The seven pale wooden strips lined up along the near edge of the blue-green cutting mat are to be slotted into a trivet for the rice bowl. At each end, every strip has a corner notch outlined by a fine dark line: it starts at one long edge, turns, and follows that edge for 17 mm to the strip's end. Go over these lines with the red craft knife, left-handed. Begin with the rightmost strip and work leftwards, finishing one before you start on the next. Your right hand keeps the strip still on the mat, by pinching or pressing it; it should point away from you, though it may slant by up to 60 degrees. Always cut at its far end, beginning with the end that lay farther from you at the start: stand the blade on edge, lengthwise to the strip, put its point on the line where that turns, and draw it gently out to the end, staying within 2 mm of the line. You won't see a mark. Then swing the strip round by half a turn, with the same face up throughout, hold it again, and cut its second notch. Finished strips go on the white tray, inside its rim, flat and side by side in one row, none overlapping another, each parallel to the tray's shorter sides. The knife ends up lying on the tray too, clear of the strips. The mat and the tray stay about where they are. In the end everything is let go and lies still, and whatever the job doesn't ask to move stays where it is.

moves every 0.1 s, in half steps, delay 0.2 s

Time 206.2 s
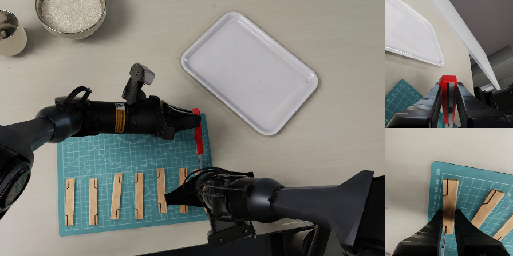C570 R526711291496597523404502473014 L520693321597522510524423441016

R499498497 L493492517
R501488498 L487490523502496504490
R501476498 L480490525501494503490
R501470498500506500490 L468482536501488506490
R499466502502512501490 L460474545501486506490
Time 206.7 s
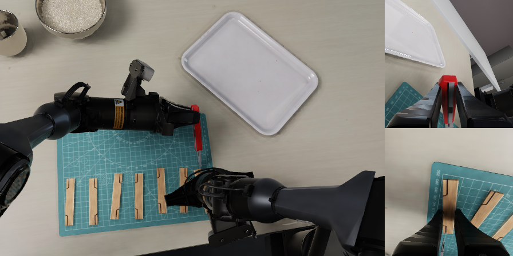C570 R526710290495597522404501472014 L518692323597523511525422442016

R498472503503528499490 L450468553503482507490
R494478505502542501490 L445466557503480507490
R494484505502570501490 L442472557503478507490
R495488504502590501490 L442478557502478508490
R497492501501618498490 L449482550500480507490
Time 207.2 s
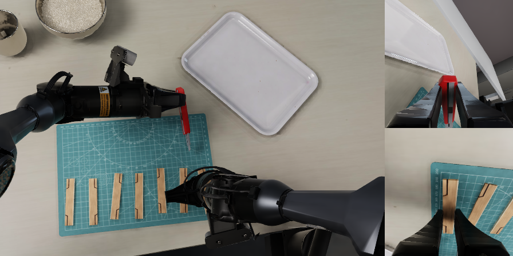C570 R526707290499597523401501489014 L510689331594525521533423446016

R500492500501634498490 L455484545501484506490
R500492500501648498490 L469484532502488504490
R501492498501654498490 L479482524504492505490
R501492498502658497490 L487484515504496505490
R501492498501660496490 L491484513505496503490
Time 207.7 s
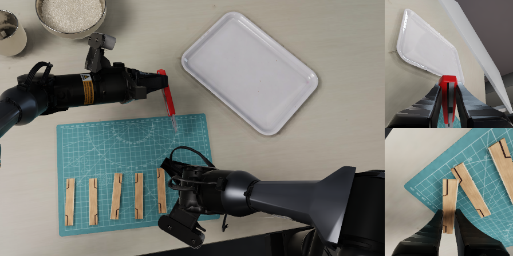C570 R525707289517597516428501569014 L503688338591528530539423451016

R501492498499660497490 L492484512505498503490
R499492497499660497490 L492484512505498503490
R499492497499656497490 L493484510505498503490
R498490496499654497490 L493486510
R497490498499640497490 L494488508
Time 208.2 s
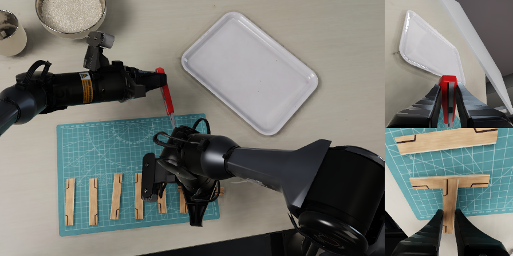C570 R526708289524597492528501596014 L502688338591528530540423450016

R496490499499628497490 L496492507
R497492498498604496490 L498496503
R499492497498586499490
R496496502500560500490
R494500505502540501490
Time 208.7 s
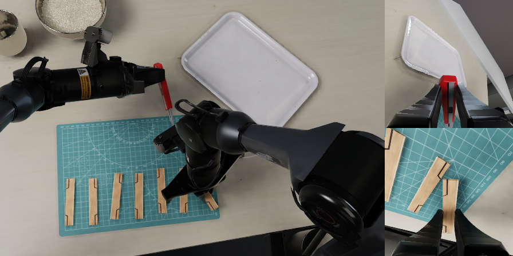C570 R526708287513596476590499544014 L501686340591529531541424449016

R493508507503522502490
R494514505502512501490
R495514504502508501490
R497512505500506500490
R498506503
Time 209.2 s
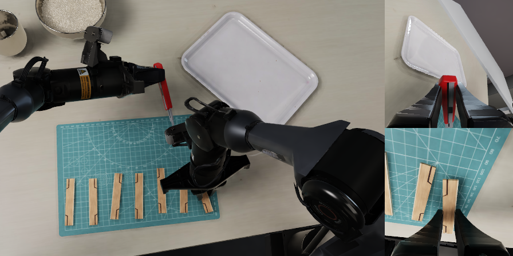C570 R525710288508597475595500531014 L501686340591529531541424449016

R498500503
R498498503
R498498503
R498492503504506501521
R499488502509506501521
R499488497526504508516
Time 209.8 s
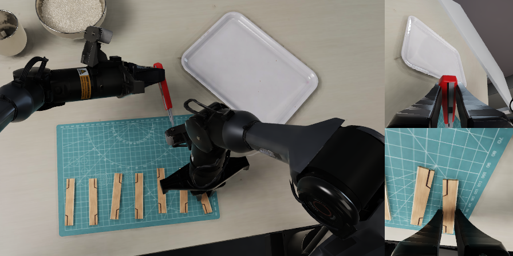C570 R525711288508597475595500530017 L501686340591529531541424449016

R498490496541502514500
R498490496556500517500 L504502493
R496490499566500521500 L509502487501502498490
R494492501560500519500 L522504471501508498490
R491496503548500518500 L532506456499512497490
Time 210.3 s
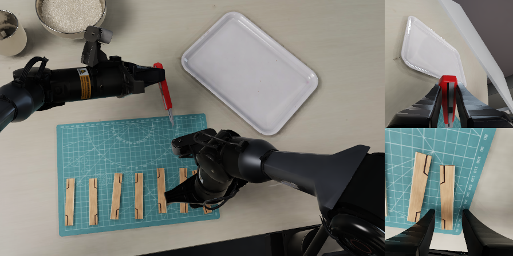C570 R527711285502600501596498528033 L502686340591529531541425449016

R488498507530500513500 L545506441499516494490
R488500507518500510500 L553506429500520493490
R488498507508500506500 L556510425501522491490
R492496504505500503500 L557516423501522491490
R493494503 L550520430500518493490
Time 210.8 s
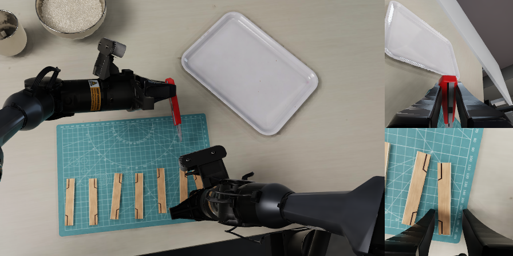C570 R527712285496597522596498527033 L509687330594527522535425444016

R497496501 L546526437500516493490
L533526452499512494490
R497498501 L522522464498508496490
R497500501503498502467 L512518479497504498490
R497502501503498502467 L506514487
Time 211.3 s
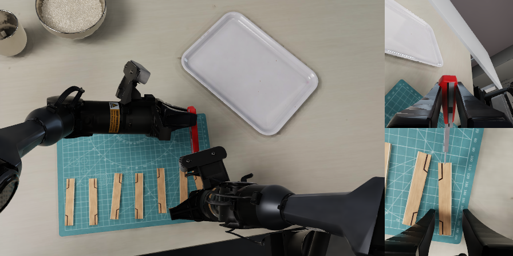C570 R527712285496597523596498526033 L518689319596524512526425439016

R502504501503498499481 L501514491
R503504502501500498487 L501514491
R503504502501500498487 L501514491
R504504501501498498487 L501514491
R504504501 L502512494
